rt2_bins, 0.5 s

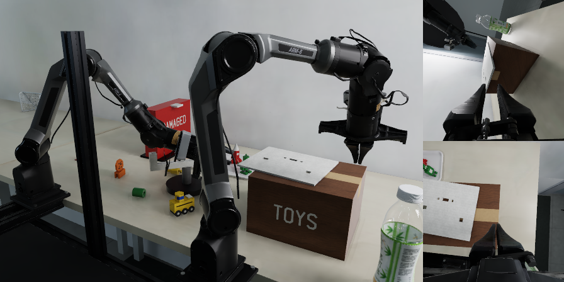R 273 -485 218, 41 5 -91, 11 -99 0, 3. L 252 -167 158, 23 -96 -18, -22 13 -97, 26. Camera -507 -614 491, 79 52 -31, 55 -84 0

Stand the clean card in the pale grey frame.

0 128 128 128 128 128 128 249 121 119 125 117 99 113 189
